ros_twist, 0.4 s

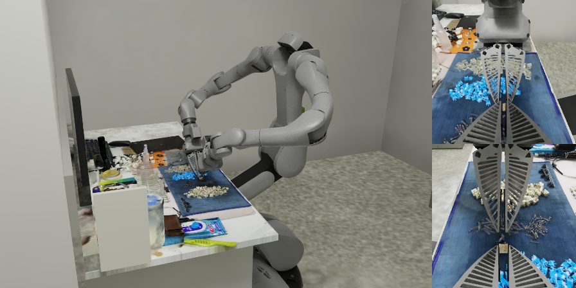R 418 -11 21, 2 64 -76, 100 -4 0, 13. L 418 29 54, -4 -76 -65, -100 4 1, 5. Camera 969 1680 816, -33 -88 -34, -94 35 0

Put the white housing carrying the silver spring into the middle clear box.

right_twist: {linear: {x: 0.000, y: 0.000, z: 0.000}, angular: {x: 0.00, y: 0.00, z: 0.00}}
right_gripper: {position: 0.010}
left_twist: {linear: {x: 0.001, y: 0.027, z: 0.024}, angular: {x: 0.00, y: 0.00, z: 0.00}}
left_gripper: {position: 0.006}
